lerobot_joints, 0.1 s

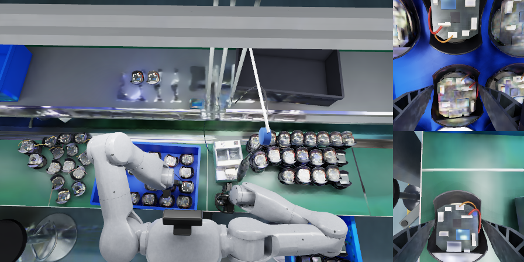R joints -68 -7 18 -137 11 41 32, 155 -166 25, 0 27 -96, 100 0 0, 64. L joints 155 80 -111 -127 -92 24 9, 218 119 24, -1 0 -100, -100 4 1, 64. Camera 71 -45 1254, 35 2 -94, 2 -100 -1
{"right_j1.pos": -68.0, "right_j2.pos": -7.2, "right_j3.pos": 18.1, "right_j4.pos": -137.2, "right_j5.pos": 10.9, "right_j6.pos": 41.4, "right_j7.pos": 32.0, "right_grip.pos": 78, "left_j1.pos": 154.6, "left_j2.pos": 79.5, "left_j3.pos": -111.2, "left_j4.pos": -127.5, "left_j5.pos": -91.6, "left_j6.pos": 23.8, "left_j7.pos": 9.5, "left_grip.pos": 77}

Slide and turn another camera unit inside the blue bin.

{"right_j1.pos": -68.2, "right_j2.pos": -8.3, "right_j3.pos": 17.8, "right_j4.pos": -136.8, "right_j5.pos": 10.6, "right_j6.pos": 41.5, "right_j7.pos": 31.4, "right_grip.pos": 96, "left_j1.pos": 153.9, "left_j2.pos": 79.3, "left_j3.pos": -110.8, "left_j4.pos": -125.8, "left_j5.pos": -90.5, "left_j6.pos": 23.5, "left_j7.pos": 7.2, "left_grip.pos": 61}
